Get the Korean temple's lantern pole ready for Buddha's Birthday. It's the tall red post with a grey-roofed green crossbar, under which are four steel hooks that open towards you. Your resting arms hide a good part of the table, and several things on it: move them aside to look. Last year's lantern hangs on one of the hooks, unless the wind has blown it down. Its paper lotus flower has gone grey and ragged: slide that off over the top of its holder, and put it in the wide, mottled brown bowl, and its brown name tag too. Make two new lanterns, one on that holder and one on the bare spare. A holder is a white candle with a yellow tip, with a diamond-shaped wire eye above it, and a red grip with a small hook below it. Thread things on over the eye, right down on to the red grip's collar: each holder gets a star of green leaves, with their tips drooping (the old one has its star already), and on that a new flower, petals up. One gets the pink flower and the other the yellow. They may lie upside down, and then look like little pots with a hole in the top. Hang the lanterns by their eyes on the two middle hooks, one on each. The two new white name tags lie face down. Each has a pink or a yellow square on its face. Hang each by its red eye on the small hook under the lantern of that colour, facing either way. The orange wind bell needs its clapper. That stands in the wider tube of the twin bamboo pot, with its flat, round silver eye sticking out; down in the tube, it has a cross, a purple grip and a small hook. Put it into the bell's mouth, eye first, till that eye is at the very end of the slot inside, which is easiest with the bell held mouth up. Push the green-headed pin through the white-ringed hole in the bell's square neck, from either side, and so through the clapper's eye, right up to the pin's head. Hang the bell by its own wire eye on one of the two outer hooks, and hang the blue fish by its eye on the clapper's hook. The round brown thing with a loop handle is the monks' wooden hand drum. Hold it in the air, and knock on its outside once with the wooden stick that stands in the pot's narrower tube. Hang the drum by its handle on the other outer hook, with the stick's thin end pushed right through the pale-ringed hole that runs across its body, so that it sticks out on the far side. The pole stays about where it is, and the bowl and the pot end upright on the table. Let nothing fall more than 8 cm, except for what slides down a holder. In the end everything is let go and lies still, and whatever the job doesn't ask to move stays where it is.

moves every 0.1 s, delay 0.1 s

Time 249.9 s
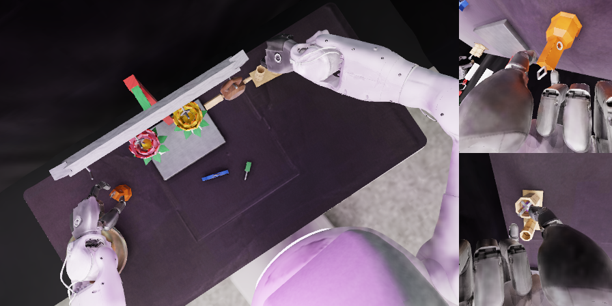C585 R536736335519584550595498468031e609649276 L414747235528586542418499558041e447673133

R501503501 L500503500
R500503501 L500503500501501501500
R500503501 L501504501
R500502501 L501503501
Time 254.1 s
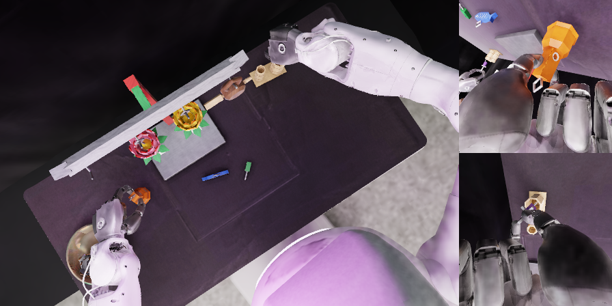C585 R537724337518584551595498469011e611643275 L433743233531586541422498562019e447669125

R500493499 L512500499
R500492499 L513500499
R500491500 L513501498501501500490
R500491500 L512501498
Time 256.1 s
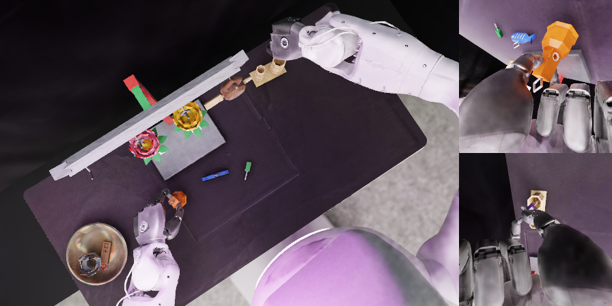C585 R537717337518584550595498469011e613639274 L461743230533586539427497569019e448669121

L513500498500501500490
L513500499
L513500499500502500490
L510500499
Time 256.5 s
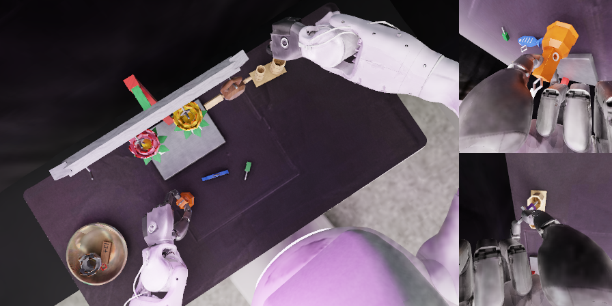C585 R537717337518584550595498469011e613639274 L466743229534586538429497570019e448669121

L511500499
L513501498
L514500498500501500490
L514500499
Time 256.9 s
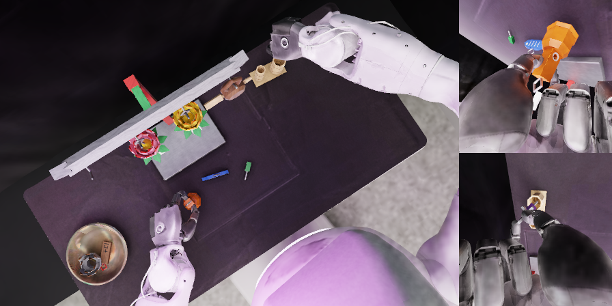C585 R537717337518584550595498469011e613639274 L472743229535586538430497571019e448670121

L513500499500502500490
L513500499
L514501498
L511500499
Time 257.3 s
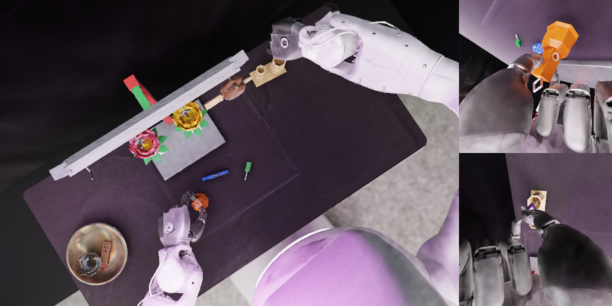C585 R537717337518584550595498469011e612638274 L478743228535586537431497572019e449671121

L510500499501501500490
Re497496500 L511501499
Re496496500 L511502499500501500490
L510501499
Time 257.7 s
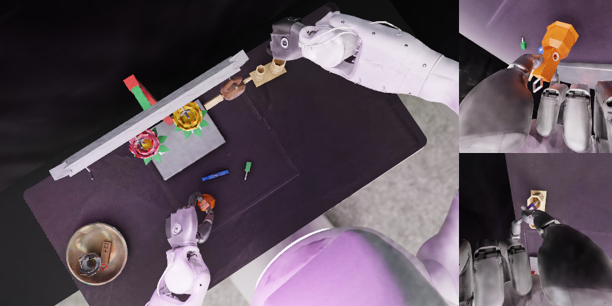C585 R537717337518584550595498469011e612638274 L482744228536586537432497573019e449672122

L509501499500501500490
L509501499
L507500499
L505502500
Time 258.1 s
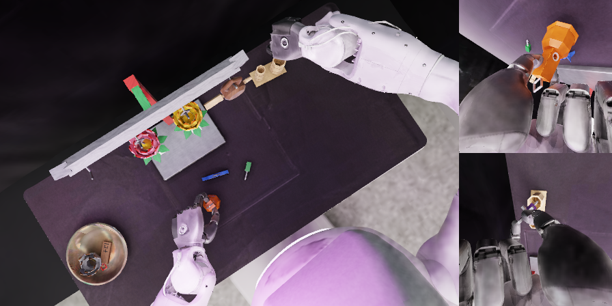C585 R537717337518584550595498469011e612637274 L486744227536586537433497574019e449673123

L503504500
L503505500500501500490
L503505500
L502504500
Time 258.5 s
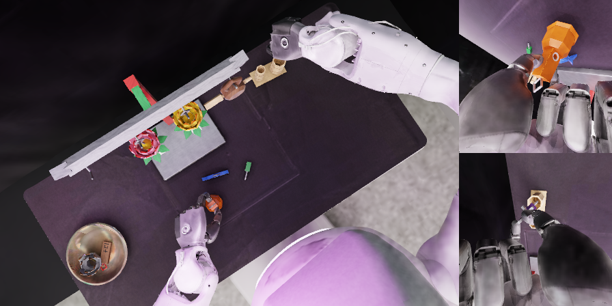C585 R537717337518584550595498469011e612637274 L487746227536586536433497574019e449674123

L502503500
L502502500
L501502500
L500502500
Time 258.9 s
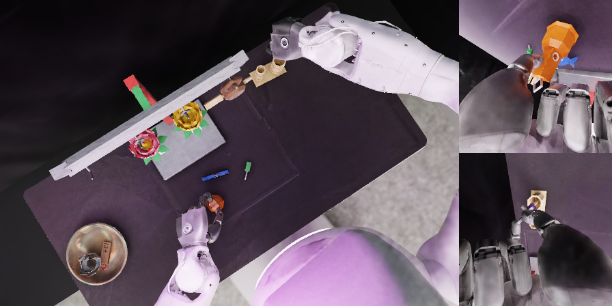C585 R537717337518584550595498469011e612637274 L488747227536586536433497575019e449675124

L500503500
L500503500
L500503500
L500503500
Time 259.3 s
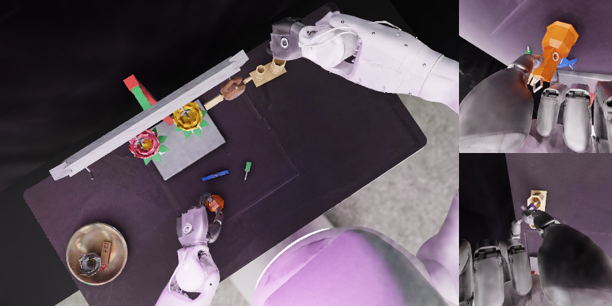C585 R537717337518584550595498469010e612637274 L488749227536586536433497574019e449675124

L501503501
L501503501
L500503500
L500503500
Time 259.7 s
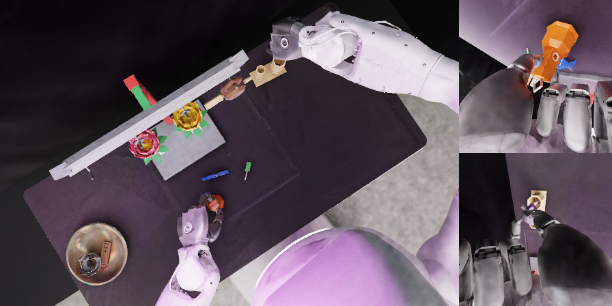C585 R537717337518584550595498469010e612637274 L488750227536586536433497574019e450676124

hold
hold
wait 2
L500500500500500500528
L500500500500500500528
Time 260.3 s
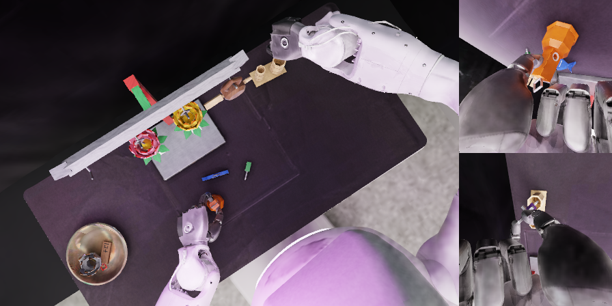C585 R537717337518584550595498469010e612637274 L488751227536586536433497574021e450676125

L500500500500500500518
hold
hold
hold
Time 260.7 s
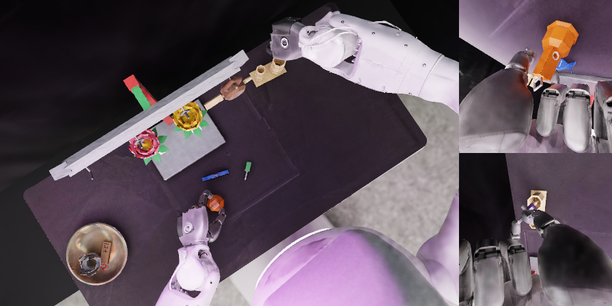C585 R537717337518584550595498469010e612638274 L488751227536586536433497574040e450676124

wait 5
R498500496497502503493 L500494500
R496500491494505506493 L500488499
R496501490493505506493 L498486499
R498501493494503504493 L498490499
R498501493494504504493 L499490500500500500491
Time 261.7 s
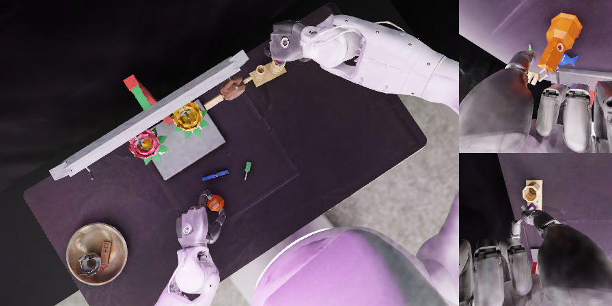C585 R535717333514590541593503463010e614639274 L488746227536586536433497575040e449674123

R496501491493505506493 L499488500501501500491
R496501490493505507493 L498487499
R498500493495504504493 L499490499
R498500493495504504493 L499490500503503502500
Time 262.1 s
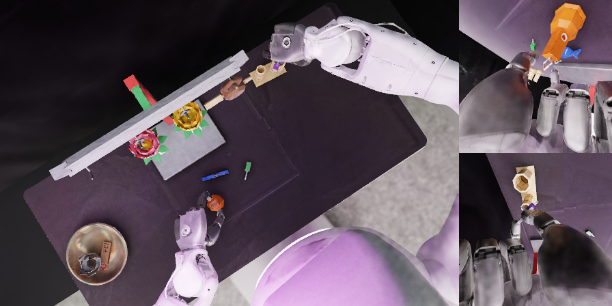C585 R534717329509594532590506456010e616640273 L488741227537585537434496575034e449671121

R496501490493505506493 L498488501505506504500
R497501490492506506493 L497486502506506504500
R498500493494504504493 L498490501504504503500
R497501492494504504493 L498490501505505504500
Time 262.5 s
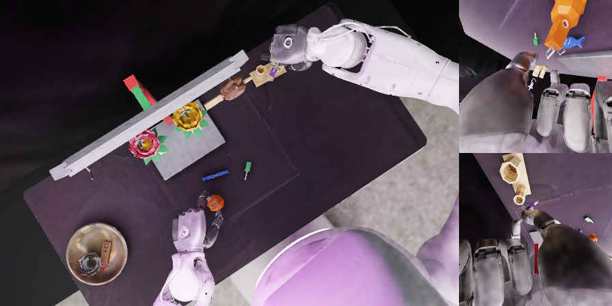C585 R532717326503598522586509449010e618642273 L487736227535584540441487579034e449668119

R496501489492506505493 L498487501507508505500
R496501489491506505493 L497486502507508505500
R496501488491507506493 L497487502507507505500
R496501488491507506493 L498489502508507505500
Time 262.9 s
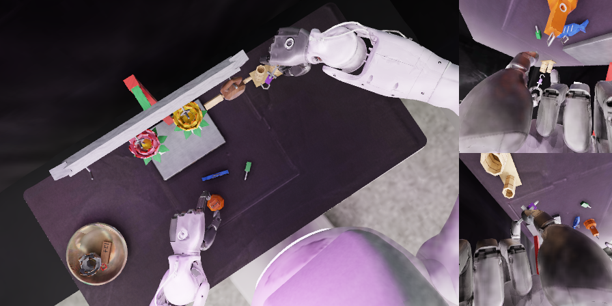C585 R530717320495600507579508439010e621644273 L486730228534582546454472584034e449666117

R496501489491506505493 L498490501507507504500
R496501489491506505493 L498491501506506504500
R496501488491507505493 L497491502506506504500
R496501489491507504493 L498492502506506504500
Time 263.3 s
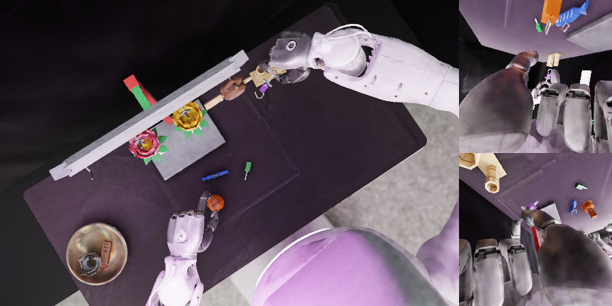C585 R528717315488599495572506431010e623646273 L485726229534580550463463585034e449665116

R496500489491507504493 L498492501507507504500
R496500488490507504493 L498491501507508505500
R496501489491506504493 L498492502506507505500
R496501489491506504493 L498493501507507504500
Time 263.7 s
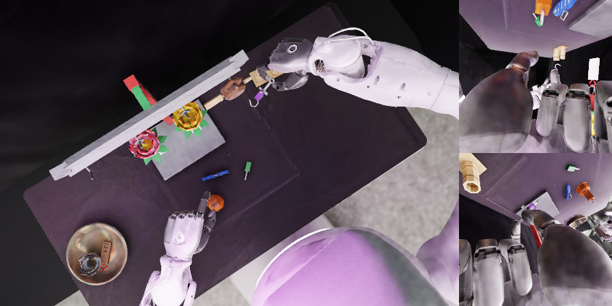C585 R526718310481597483565499424010e624648272 L484723229534577554475452584034e449664116

R496501488490507504493 L499492501507507504500
R496501489490507503493 L499493501506507504500
R496501489490506503493 L498492502507507504500
R495501487490506503493 L498491502508507505500
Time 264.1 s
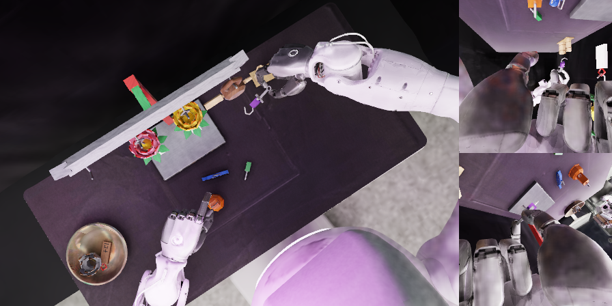C585 R524718305473592470557490419010e626649272 L484720230536573558488442580034e449664116

R495500489490506503493 L499492501507507505500
R496500489490507503493 L499492501506507504500
R496501488490507502493 L498490502507508505500
R496501489490506502493 L498490502507507505500
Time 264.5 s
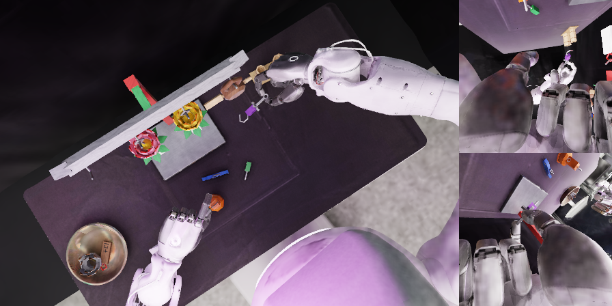C585 R522718299466585459549479415010e627651272 L483716231537569561502433574034e448664117

R495501489490506502493 L498490502507507504500
R495501488489506502493 L498490502508508504500
R496500489490506502493 L499491502507506504500
R496500489490506502493 L500495501503503502500
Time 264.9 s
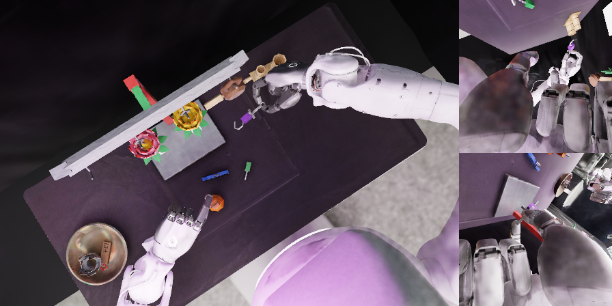C585 R519718294459576450542467415010e627652272 L482712232540565565514426566034e448664118

R495501488489506502493
R496501489490506501493
R496500489489505501493
R495500489488505501493
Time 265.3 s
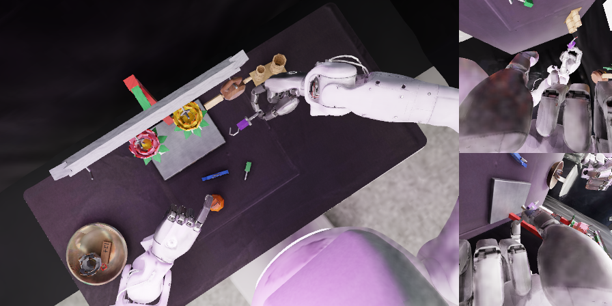C585 R517718289452566442535454419010e627654271 L482711232540565565514426565034e448664119

R495501489490505501493
R495501489490505501493
R496501488488506500493
R496500489489505500493
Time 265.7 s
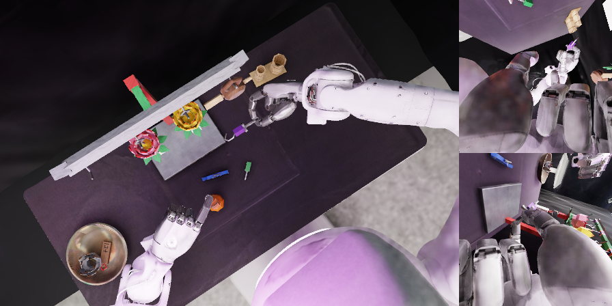C585 R515718284447555436529440425010e627655272 L482711232540565565514426565034e448664119

R495500489489504501493
R495501488488505501493
R496501489489505500493
R495501489489504500493
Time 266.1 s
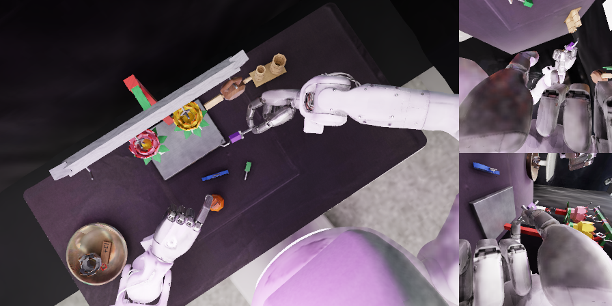C585 R513718279442543431524428435010e627657272 L482711232540565565514426565034e448664119

R495500488488504500493
R496500489489504500493
R495501489489504500493
R495501487487504499493
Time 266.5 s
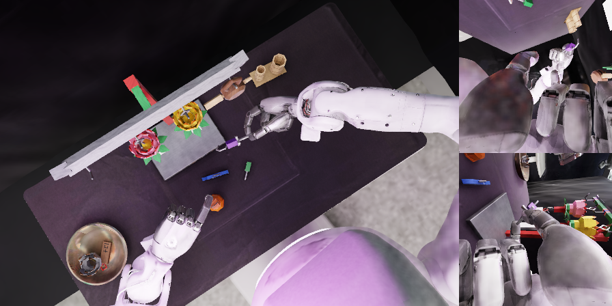C585 R511718274437530428521418447010e626659272 L482711232540565565514426565034e448664119

R496501489489503499493
R495500489489503500493
R495500488487503500493
R496501489489503500493
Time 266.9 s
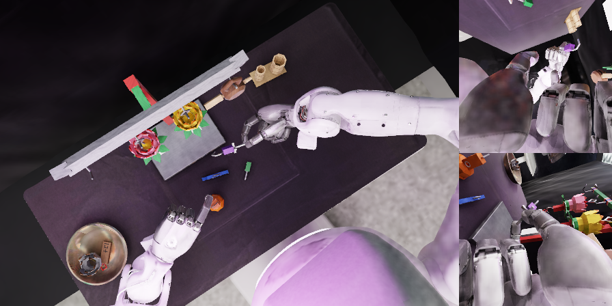C585 R509718269434517427518409463010e624660272 L482711232540565565514426565034e448664119

R496501489489503500493
R495500488487503499493
R495500489488502499493
R495501489489502500493
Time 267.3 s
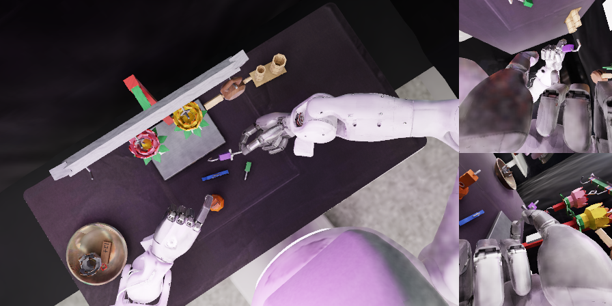C585 R507718264431505428515403479010e623663272 L482711232540565565514426565034e448664119

R495501488487502500493
R496500489488502500493
R496500489489502499493
R495501488487502499493
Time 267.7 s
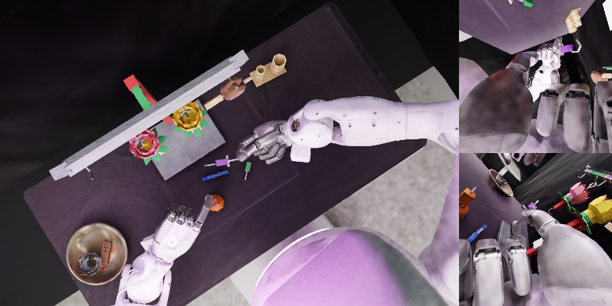C585 R505718259428492431514401497010e621665272 L482711232540565565514426565034e448664119

R495501489488501500493
R496500489488501500493
R495500488487502500493e493502502
R496501489489501500493e492500502
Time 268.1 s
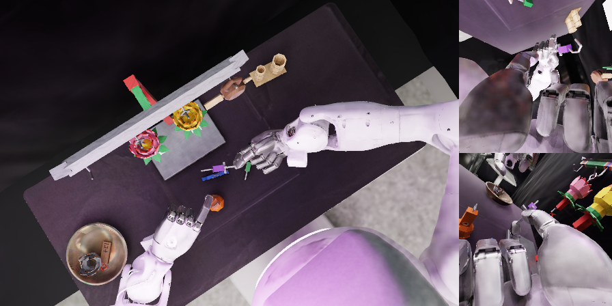C585 R503719254426479436514402517010e619667273 L482711232540565565514426565034e448664119

R495500490489501500493
R495500489487501499493
R496500489488500500493
R496500490489501500493
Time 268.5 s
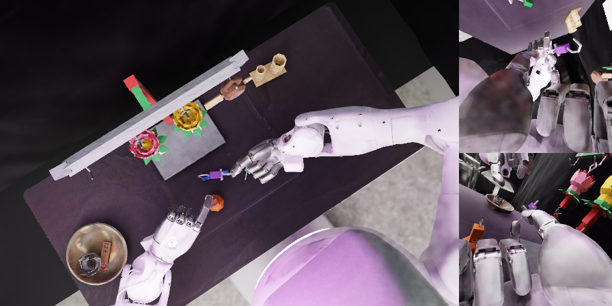C585 R501719249426468441513407534010e616669273 L482711232540565565514426565034e448664119

R496501491490501500493
R496501491491500500493
R497500492492500500493
R498500493492500500493
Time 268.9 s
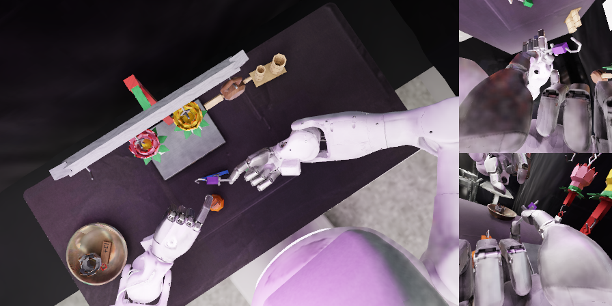C585 R499719245425461447513412546010e614672273 L482711232540565565514426565034e448664119

R498500494493500500493e493499501
R497500495494500500493e493498502
R497500496494500500493
R498500495495500500493
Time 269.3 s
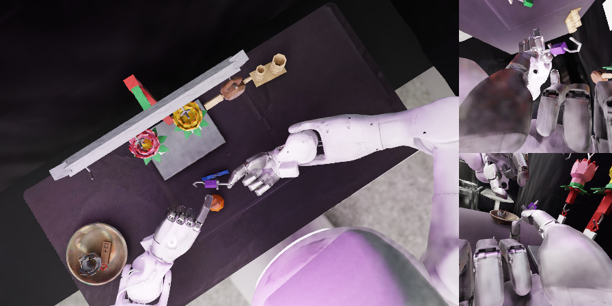C585 R498719243425456451513418555010e612673273 L482711232540565565514426565034e448664119

R498500496496501501493
R499500497496500501493
R499500497496500500493
R499500497497500500493
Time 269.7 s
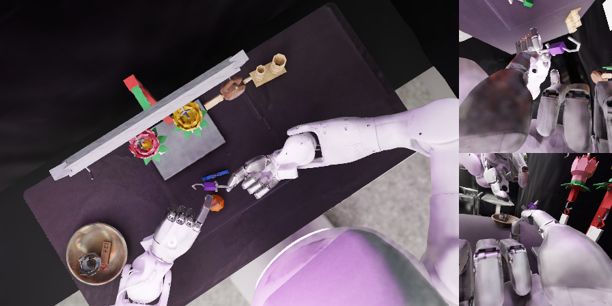C585 R498719241425452455514421560010e611674273 L482711232540565565514426565034e448664119

R499500497497500500493e494496502
R498499497496500500493e494496502
R498499497497500500493
R499500497497500500493
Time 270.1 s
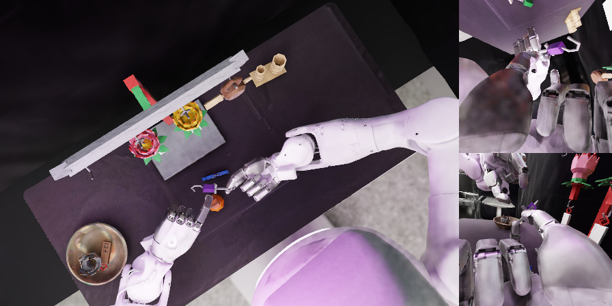C585 R497719240425450457513424564010e609674273 L482711232540565565514426565034e448664119

R499500497496500500493
R499500497496500500493
R499500497497500501493
R498500497497500501493
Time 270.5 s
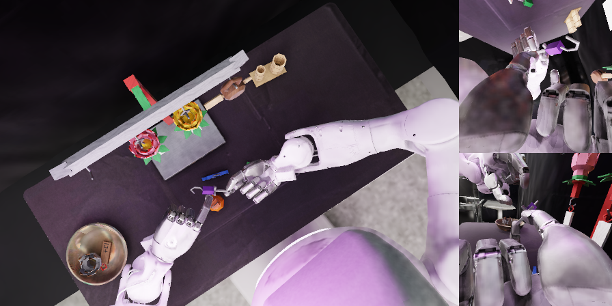C585 R497719239425448460513428568010e608675273 L482711232540565565514426565034e448664119

R498500498497500500493e494497502
Re495495502
hold
hold
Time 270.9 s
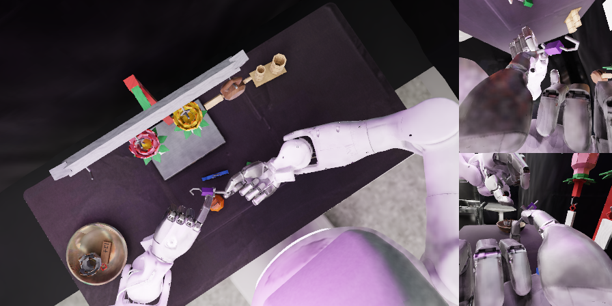C585 R496719238425447461513430570010e607674273 L482711232540565565514426565034e448664119

hold
L500502503501500501500
L500505506502501502500
L500505507502501502500
L500504505
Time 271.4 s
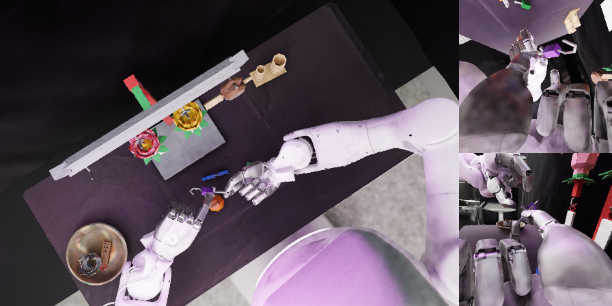C585 R496719238425447461513430570010e607674273 L482713234539565565517425564034e448666121

L500503505501501501500
L500502503
L500502502
L500503503
